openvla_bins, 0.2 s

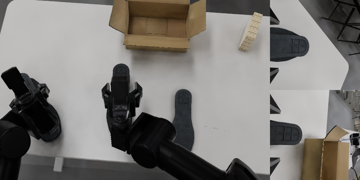R -40 -12 1053, -2 -58 81, 100 -4 1, 79. L -331 16 1048, -38 -24 89, 82 -53 21, 78. Camera 1094, 0 -36 -93

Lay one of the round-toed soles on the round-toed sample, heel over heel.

149 133 118 126 125 120 192 120 123 146 124 131 126 190
